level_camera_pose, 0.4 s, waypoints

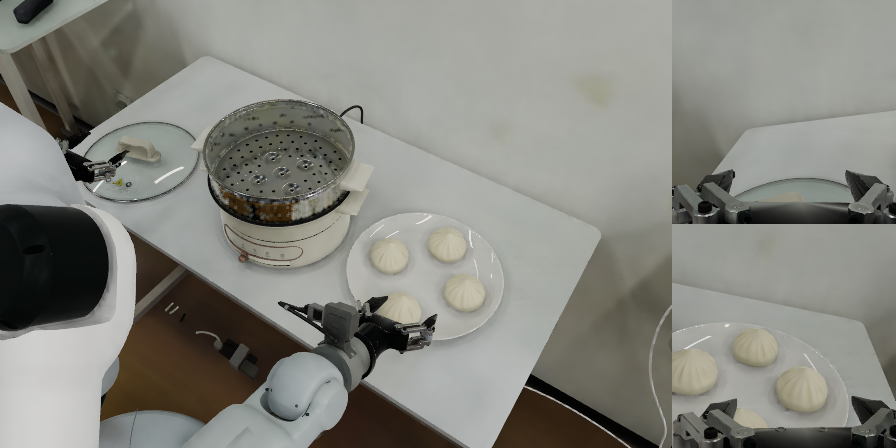R 124 811 515, 55 44 71, 83 -20 -52, 90. L -483 806 917, 33 22 92, 90 23 -38, 90. Camera 966, 0 76 65, 100 0 0
R531703379555544571583480448090 L379701479533522592590523462090

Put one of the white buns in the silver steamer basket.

R527710385540578549583492445090
